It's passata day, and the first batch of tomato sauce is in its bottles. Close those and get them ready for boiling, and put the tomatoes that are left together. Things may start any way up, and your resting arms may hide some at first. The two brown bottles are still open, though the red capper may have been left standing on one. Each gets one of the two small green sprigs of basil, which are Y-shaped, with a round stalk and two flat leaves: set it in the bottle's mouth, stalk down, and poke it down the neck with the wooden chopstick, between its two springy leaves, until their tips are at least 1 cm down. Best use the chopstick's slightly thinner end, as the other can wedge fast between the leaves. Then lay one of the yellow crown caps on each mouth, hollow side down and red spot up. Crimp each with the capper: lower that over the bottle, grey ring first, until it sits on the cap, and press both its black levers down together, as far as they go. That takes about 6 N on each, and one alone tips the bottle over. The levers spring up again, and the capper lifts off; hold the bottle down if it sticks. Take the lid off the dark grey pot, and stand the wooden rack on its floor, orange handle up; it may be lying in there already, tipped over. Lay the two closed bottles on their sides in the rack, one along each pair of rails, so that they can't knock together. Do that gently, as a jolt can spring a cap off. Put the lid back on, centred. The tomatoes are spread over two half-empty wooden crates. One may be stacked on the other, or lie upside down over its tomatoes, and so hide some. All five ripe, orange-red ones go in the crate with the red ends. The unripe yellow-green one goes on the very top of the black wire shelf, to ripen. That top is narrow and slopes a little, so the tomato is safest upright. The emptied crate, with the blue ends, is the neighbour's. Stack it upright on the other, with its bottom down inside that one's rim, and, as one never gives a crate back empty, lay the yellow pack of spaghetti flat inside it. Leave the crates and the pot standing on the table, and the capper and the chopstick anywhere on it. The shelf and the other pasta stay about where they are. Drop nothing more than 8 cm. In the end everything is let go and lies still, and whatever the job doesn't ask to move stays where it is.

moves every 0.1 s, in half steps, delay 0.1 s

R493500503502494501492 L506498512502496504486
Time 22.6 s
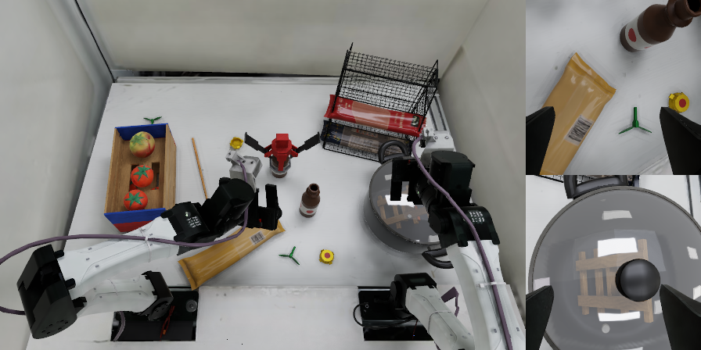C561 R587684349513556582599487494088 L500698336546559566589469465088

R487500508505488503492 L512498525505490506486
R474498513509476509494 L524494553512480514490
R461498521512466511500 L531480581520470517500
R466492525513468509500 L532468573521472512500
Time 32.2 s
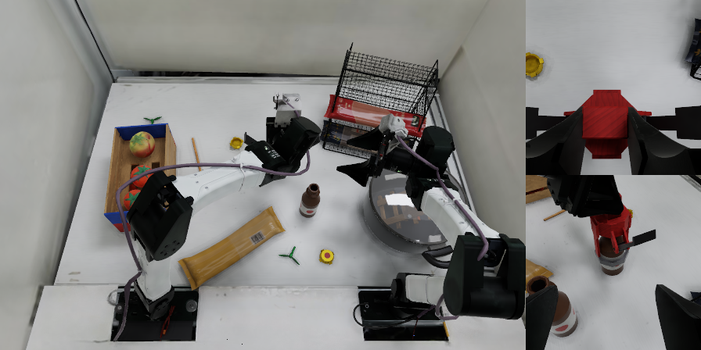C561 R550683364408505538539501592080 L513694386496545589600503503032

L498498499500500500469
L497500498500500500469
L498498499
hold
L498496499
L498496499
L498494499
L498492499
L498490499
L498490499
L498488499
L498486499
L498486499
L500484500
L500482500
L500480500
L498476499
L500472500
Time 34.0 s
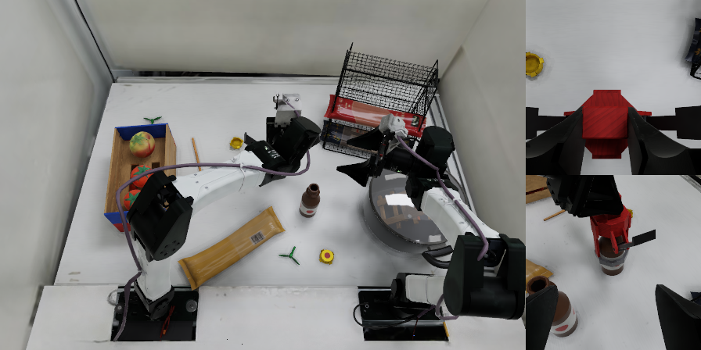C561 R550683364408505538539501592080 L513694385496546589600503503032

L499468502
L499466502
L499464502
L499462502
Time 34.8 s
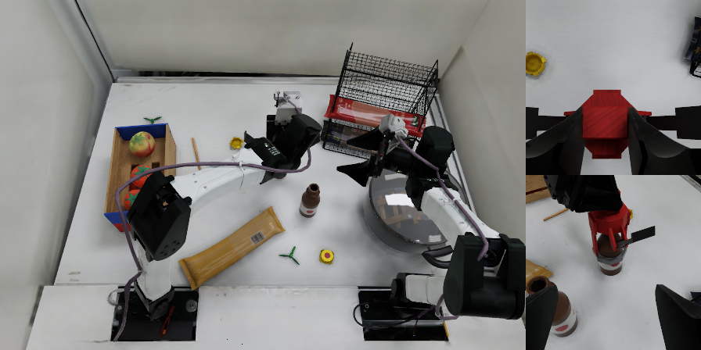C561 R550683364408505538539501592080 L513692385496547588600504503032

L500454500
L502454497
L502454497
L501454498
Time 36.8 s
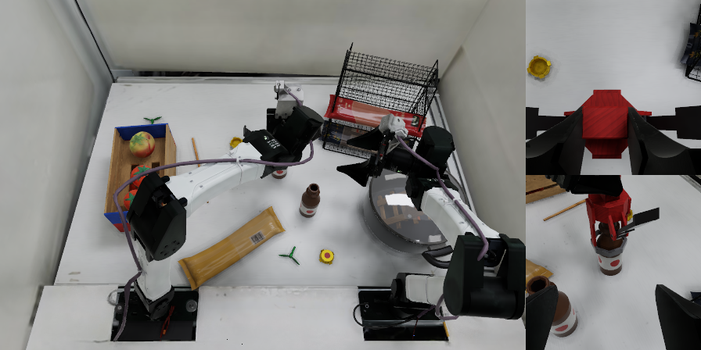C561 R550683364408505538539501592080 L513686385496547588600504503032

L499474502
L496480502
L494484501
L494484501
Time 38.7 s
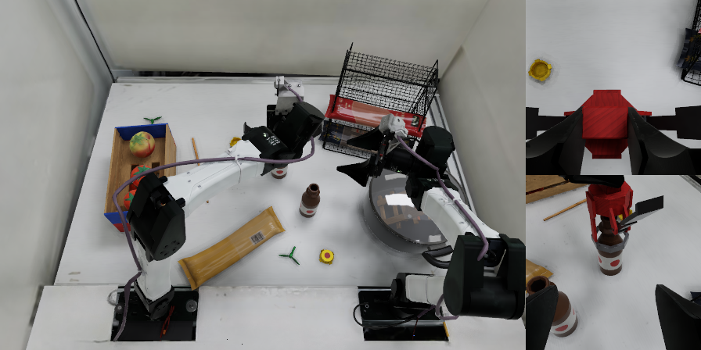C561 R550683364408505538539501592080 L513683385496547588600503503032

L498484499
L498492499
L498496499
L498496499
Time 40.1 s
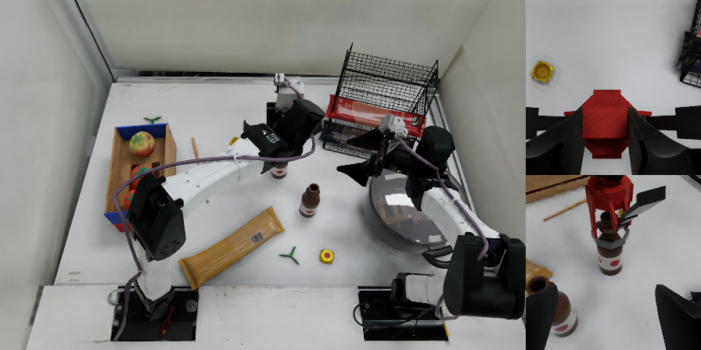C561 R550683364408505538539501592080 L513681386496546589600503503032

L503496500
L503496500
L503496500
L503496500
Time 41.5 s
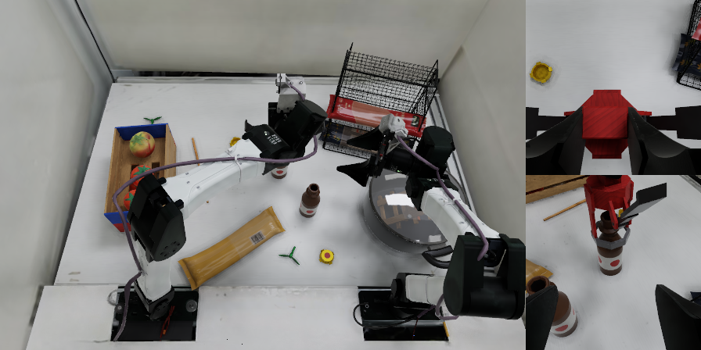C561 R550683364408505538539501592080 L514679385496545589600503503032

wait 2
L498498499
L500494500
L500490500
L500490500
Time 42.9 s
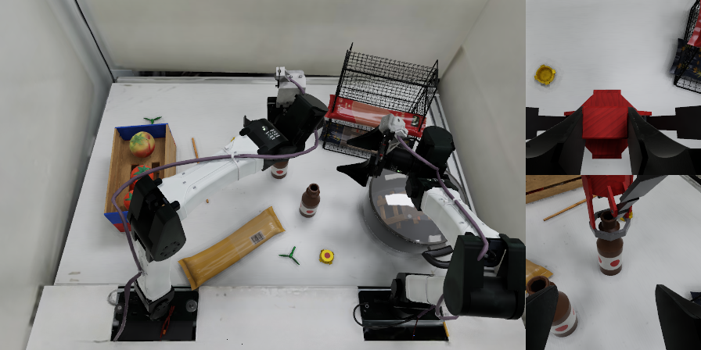C561 R550683364408505538539501592080 L513674385496545589600502504032

L500496500
L501498498
L501504498
L501510498
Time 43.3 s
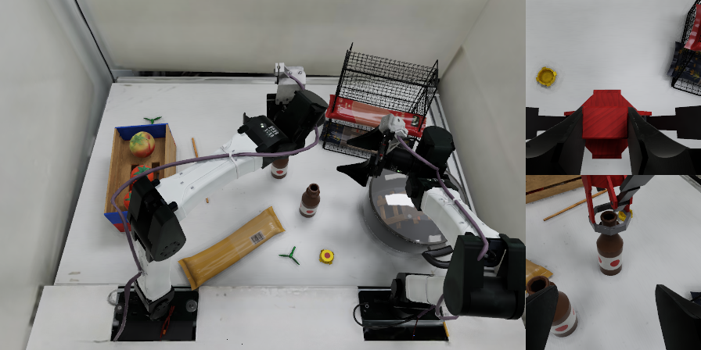C561 R550683364408505538539501592080 L513671384496544589600502504032

L503514500
L502514501
L502514501
L503512502
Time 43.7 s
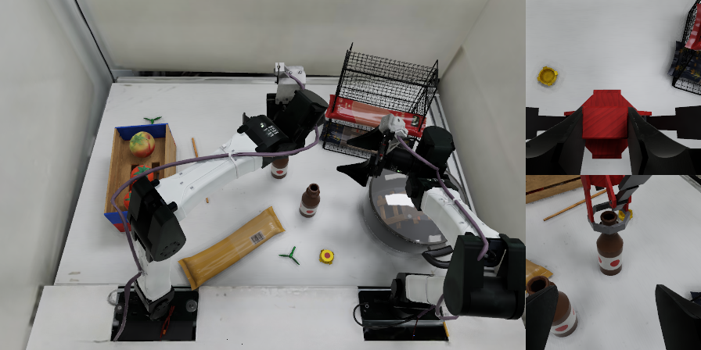C561 R550683364408505538539501592080 L513671384496545589600502504032

L503512502
L503512502
L503512502
L503512502
L503512502
L503512502
L503512502
L503512502
L503512502
L502512501
L502508501
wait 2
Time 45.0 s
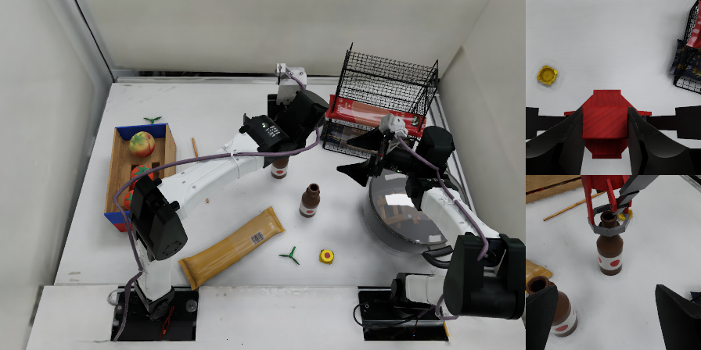C561 R550683364408505538539501592080 L513672384495545589600503504032

hold
L500496500
L498488499
L498474499
L498462499
L497456498
L495456497
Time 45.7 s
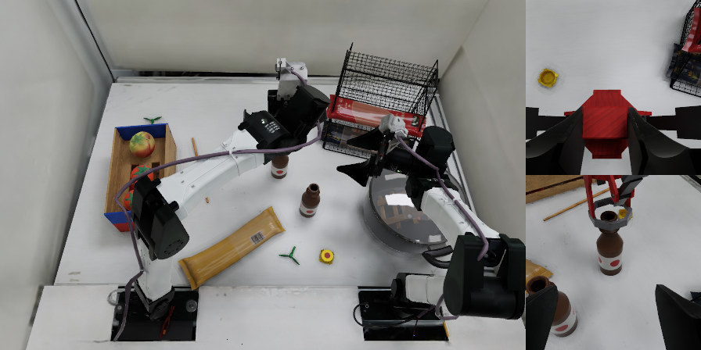C561 R550683364408505538539501592080 L514668385496545589600502504032

L492460494
L492464494497500505490
L489476495495498507490
L485484497495498507490
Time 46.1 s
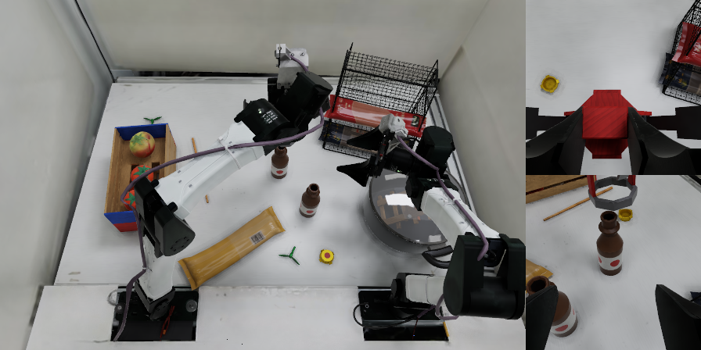C561 R550683364408505538539501592080 L514659385496544590600500504032

L487498498495498507490
L488506496495498507490
L491508499
L493506500
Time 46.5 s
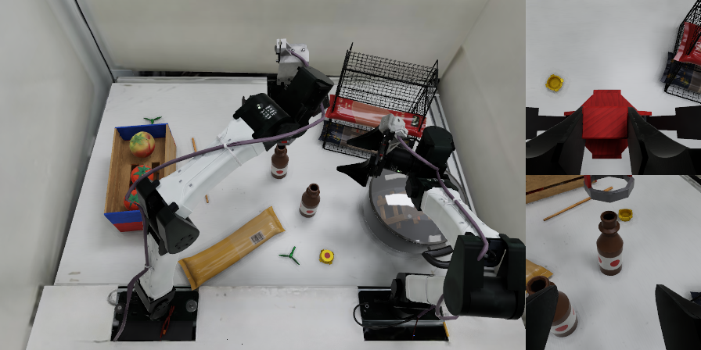C561 R550683364408505538539501592080 L513658385495545589600502504032

L491502520500504500490
L488498538502510497490
L484496565503520495490
L482496585505530493490
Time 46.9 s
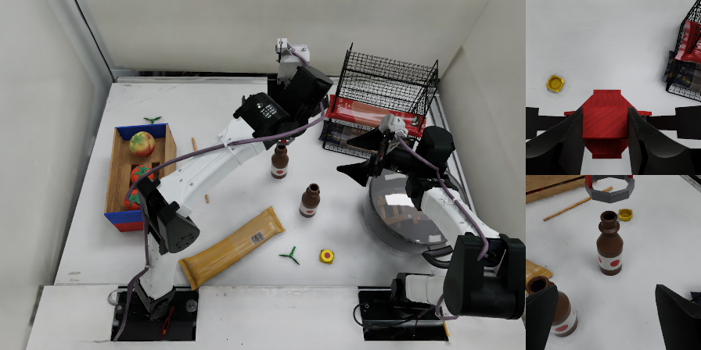C561 R550683364408505538539501592080 L513659387497545589600503502032

L484488586506536492490
L493490583509540491490
L505498579510546490490
L513508565509544491490
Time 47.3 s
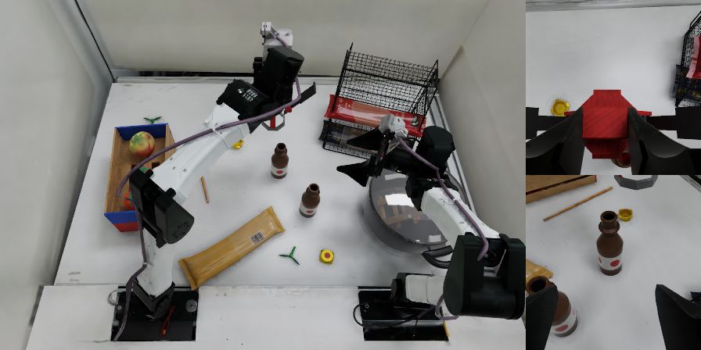C561 R550683364408505538539501592080 L507661400505546589600501493032

L515528559506540495490
L517544556507536497490
L520564555506536499490
L517580556504534501490
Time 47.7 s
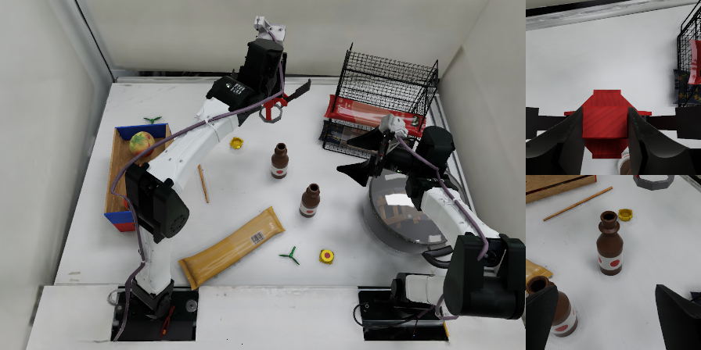C561 R550683364408505538539501592080 L505665409518545588598500480032

L513582558504532501490
L510574558506532499490
L513542544508526496490
L513536541510526497490
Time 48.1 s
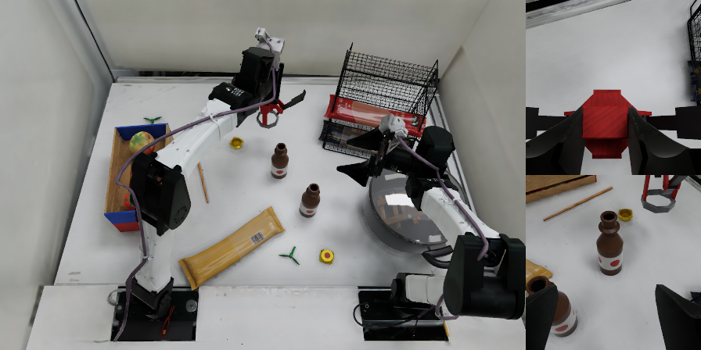C561 R550683364408505538539501592080 L504680416525548584595502470032

L512532535510526497490
L512534535510526497490
L508542535507522497490
L505540528504520498490
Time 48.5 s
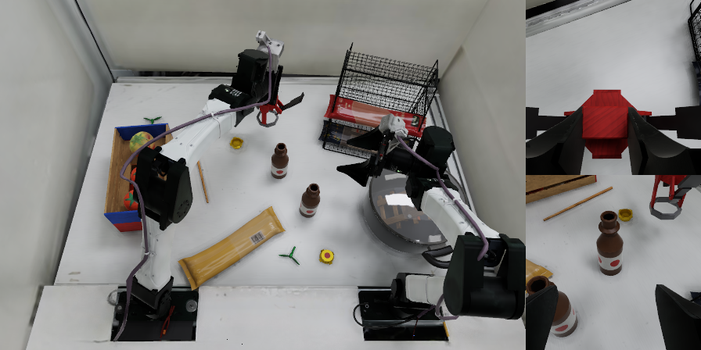C561 R550683364408505538539501592080 L504686421531547583593503463032

L508526520504518498490
L509516516505516496490
L509510516507516497490
L506508516508514496490
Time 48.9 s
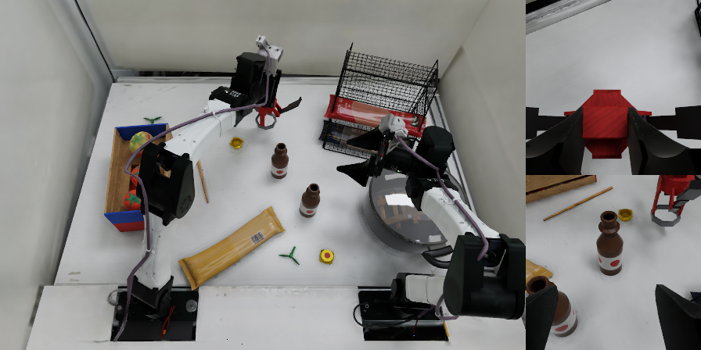C561 R550683364408505538539501592080 L504691424534549581591504460032

L505510518508514496490
L503510517505512496490
L503514517505514496490
L504512512505512496490
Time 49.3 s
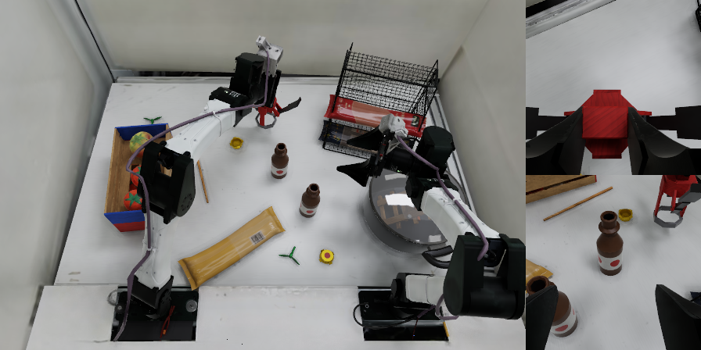C561 R550683364408505538539501592080 L504693425535548580591504458032

L505502511505512496490
L506494509506510495490
L507492507506510495490
L507492507506510495490
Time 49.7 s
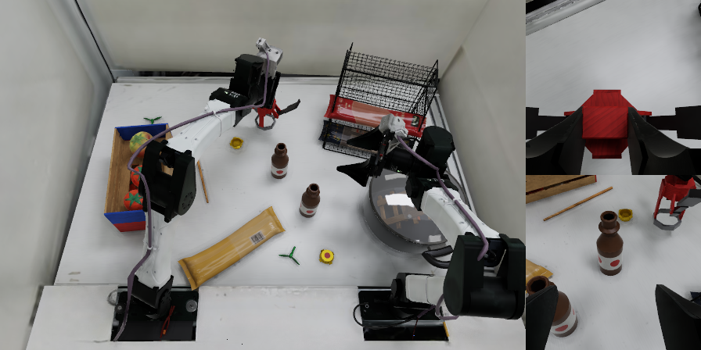C561 R550683364408505538539501592080 L504695426536549579590504457032

L507492507506510495490
L507492507506510495490
L504492508506508495490
L504492508506508495490
L504494508505508496490
L504496505505506496490
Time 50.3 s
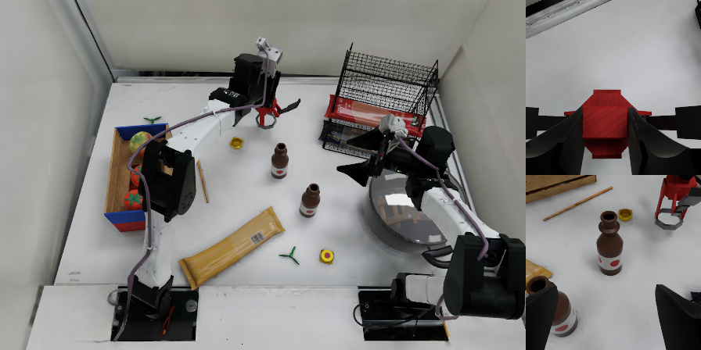C561 R550683364408505538539501592080 L504695426537548579590504456032

L505498503504506498490
L503496502504506498490
L503498502504506498490
L503498502504506498490
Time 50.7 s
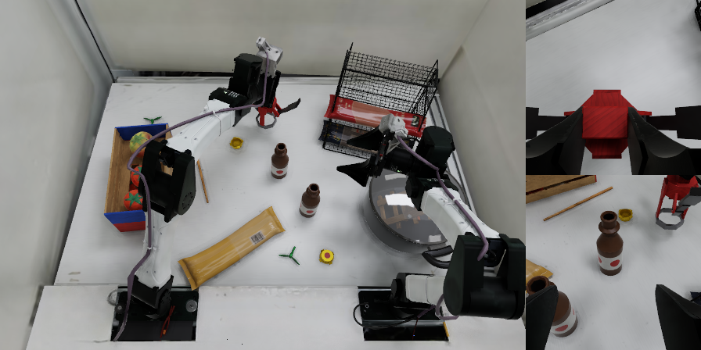C561 R550683364408505538539501592080 L504694426538548580589504455032

L503498502504506498490
L503498502502506497490
L503498502502506497490
L503498502502506497490
L503498502502506497490
L503498502502504497490
L500498503
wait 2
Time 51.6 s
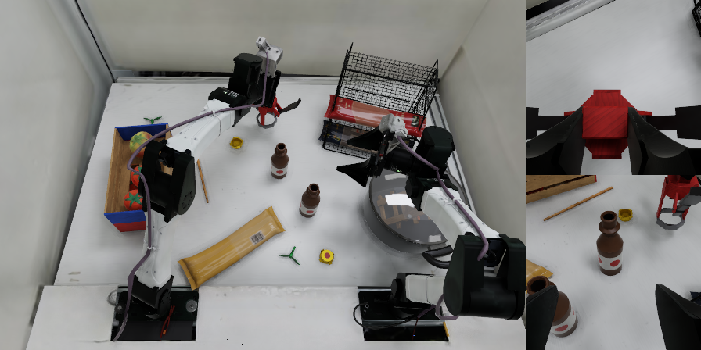C561 R550683364408505538539501592080 L504694427539547579589504455032

L502506501
L503512502
L504518501
L504522501
L506520499
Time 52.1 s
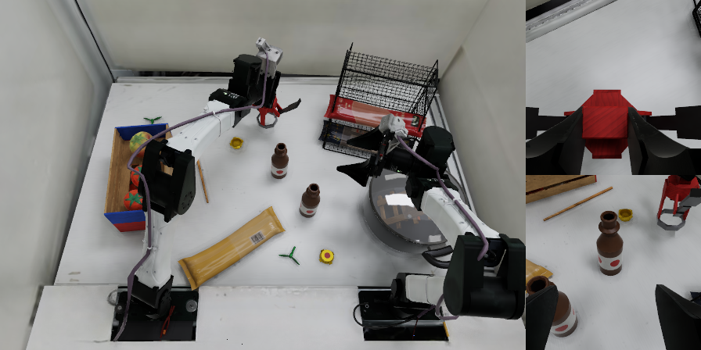C561 R550683364408505538539501592080 L504695427539546580589504454032

L506522499500504500490
L506522499
L507522497
L507524497
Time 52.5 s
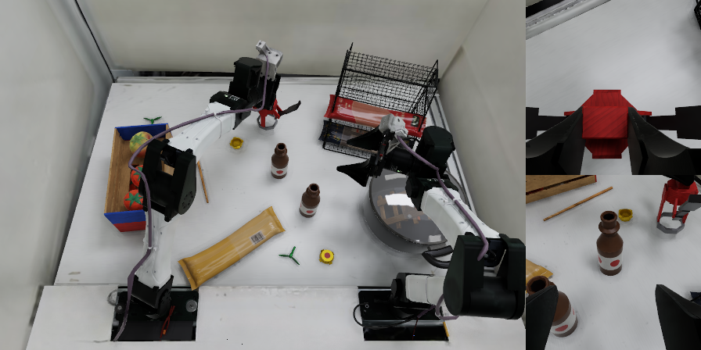C561 R550683364408505538539501592080 L505697427539546579589504454032

L507526497
L508520499
L507520497
L507520497
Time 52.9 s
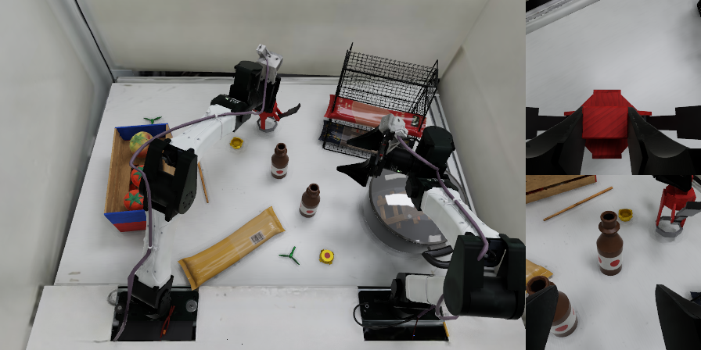C561 R550683364408505538539501592080 L505700427539547579589504454032

L507518497
L507520497
L507520497
L507518497
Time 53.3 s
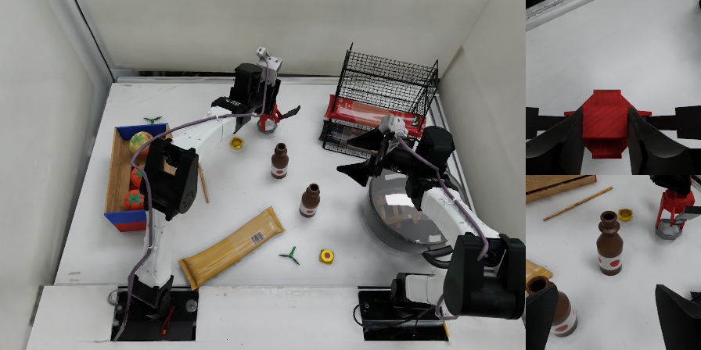C561 R550683364408505538539501592080 L505702427539546579589504454032

L507518497
L507518497
L507514497
L505512496
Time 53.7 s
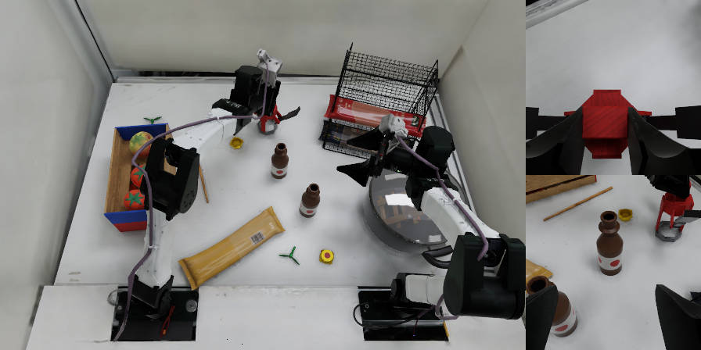C561 R550683364408505538539501592080 L505704427539546579589504454032

L505510496
L505508496
L506508495
L506508495
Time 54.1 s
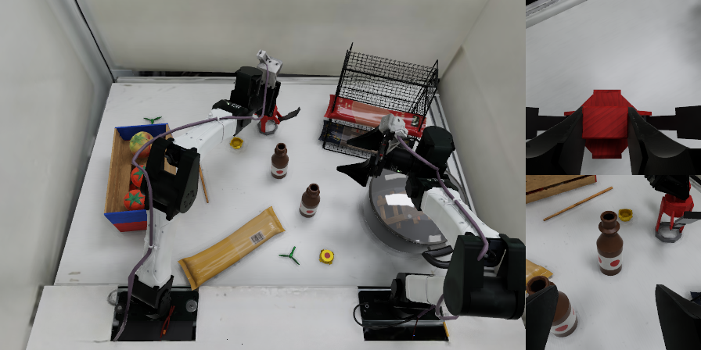C561 R550683364408505538539501592080 L505704427539546580589504454032

L506508495
L505508496
L505508496
L505508496
L506508495
L506508495
L505508496
L503508495
L503508495
L503508495
L503508495
L503508495
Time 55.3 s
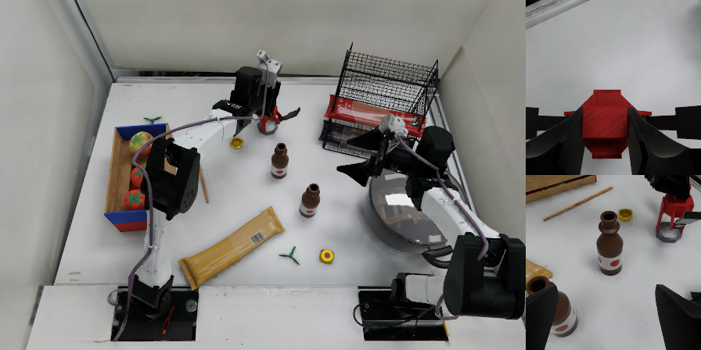C561 R550683364408505538539501592080 L505705427540546580589504454032

L503508495
L501508496
L501506496
L500500500500500500490
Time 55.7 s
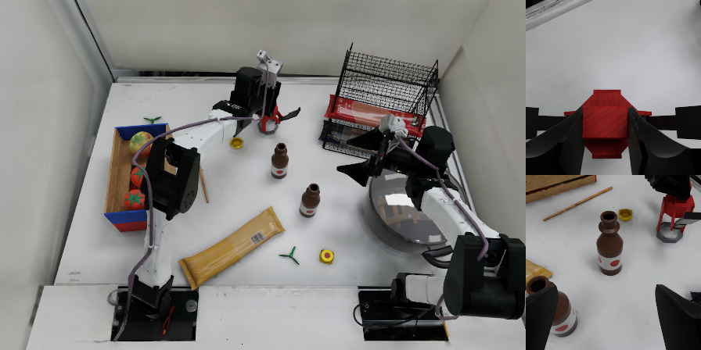C561 R550683364408505538539501592080 L505705427540545580588504453032

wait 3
L500500500500500500529
L500500500500500500529
L500500500500500500527
hold
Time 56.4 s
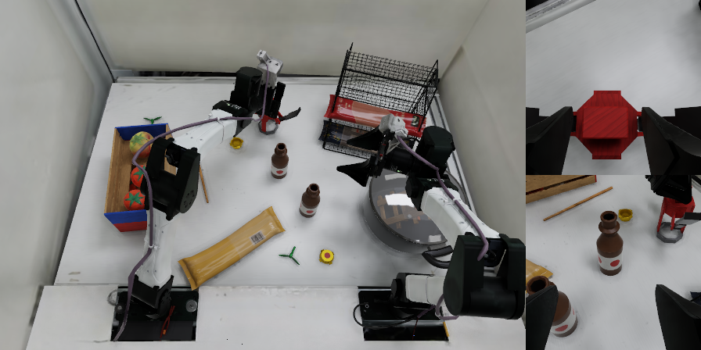C561 R550683364408505538539501592080 L505704428541544580588504453059

L498504499
L497504498
L497504498
L496492495
L496478492
L490452486
L486426478496498502500
L480410479
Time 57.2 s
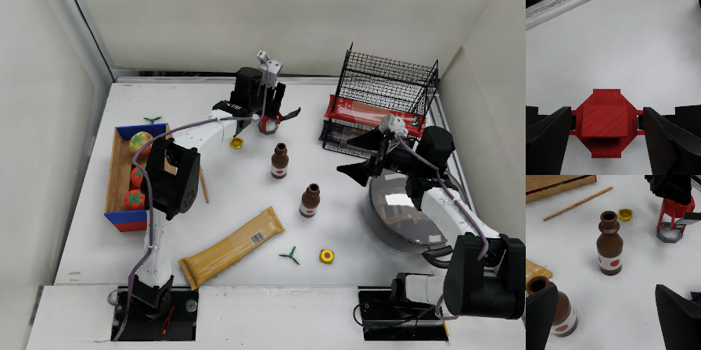C561 R550683364408505538539501592080 L505705427540546579588504453060

L479392485
L481396492505496496500
L486416492505498496500
L472430495501494498470
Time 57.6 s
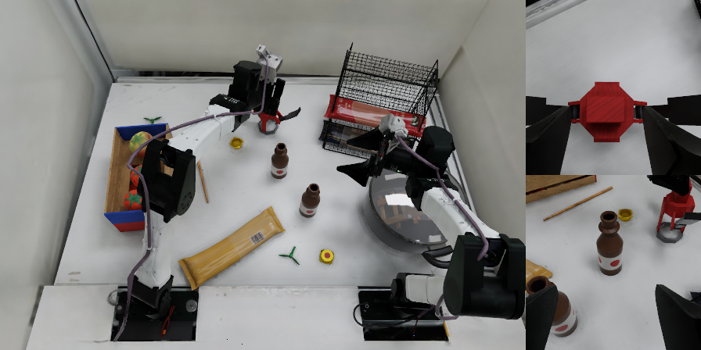C561 R550683364408505538539501592080 L504699425540548578588504453060

L459434496498492499470
L427412496494486501479
L402390497493482503500
L390378496493478503500
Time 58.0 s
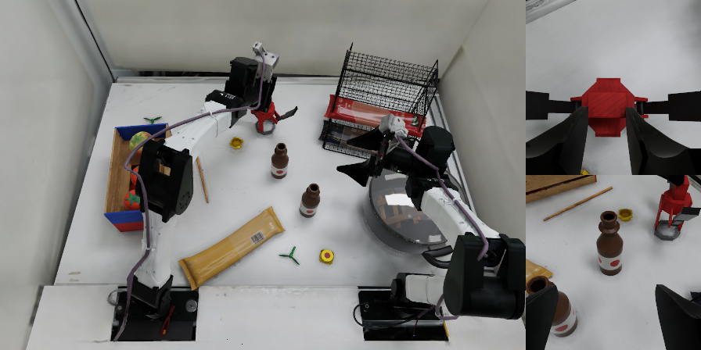C561 R550683364408505538539501592080 L500698425537553576589503455032

L417384496500482500500
L426386490500484500500
L437400485499486502500
L423418485496484502500
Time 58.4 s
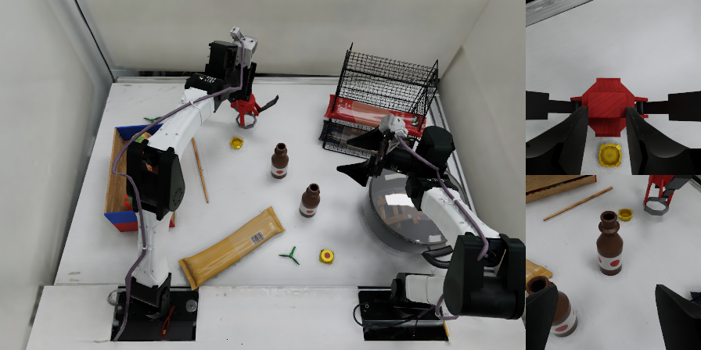C561 R550683364408505538539501592080 L486690427529557576593503462032

L409436487493482503500
L405456490490480503500
L402468490492480501500
L413476492494482501500
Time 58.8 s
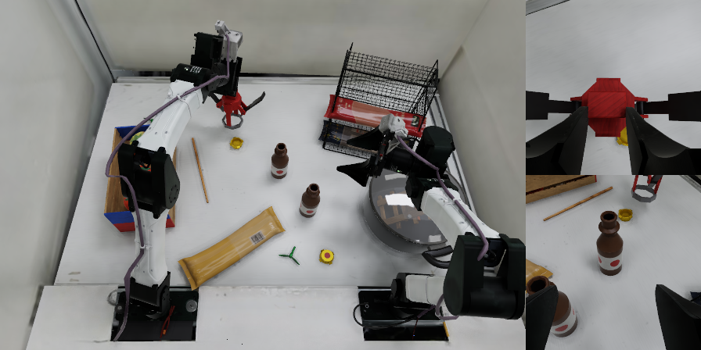C561 R550683364408505538539501592080 L475687426523563574595503469032

L416494490493484500500
L415504489490484500500
L410510489489482502500
L413508488489484502500
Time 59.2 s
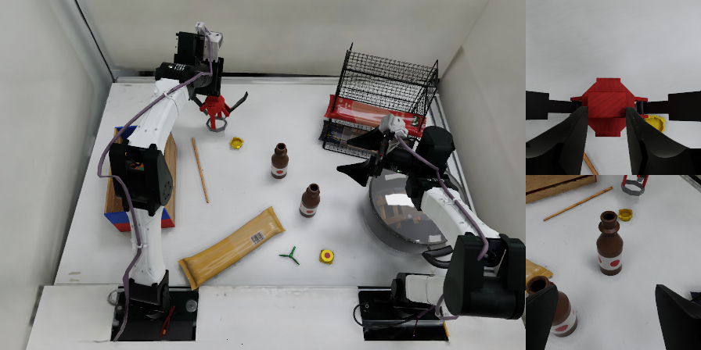C561 R550683364408505538539501592080 L462691427516567572597502477032

L415514489489484502500
L415522489487484501500
L415530489484484501500
L415538489483486503500
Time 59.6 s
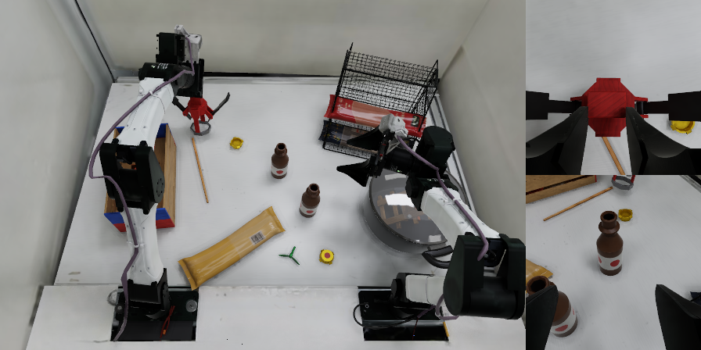C561 R550683364408505538539501592080 L449694427509571570599502485032

L416546490482486502500
L418548492482486502500
L418546492482486502500
L409558490477484506500
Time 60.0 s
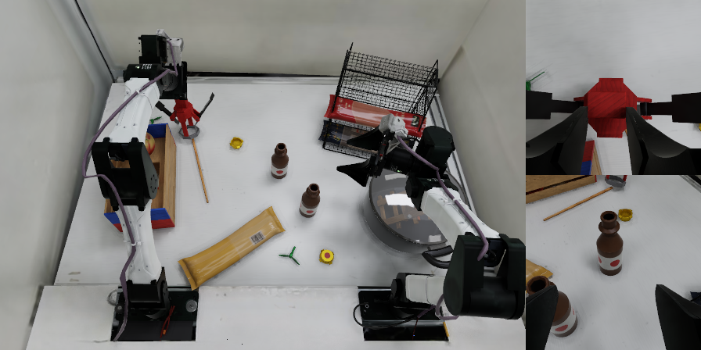C561 R550683364408505538539501592080 L438698427505573568600500492032

L401570484471482507500
L394580477467480509500
L393590469463480508500
L401592460460480509500
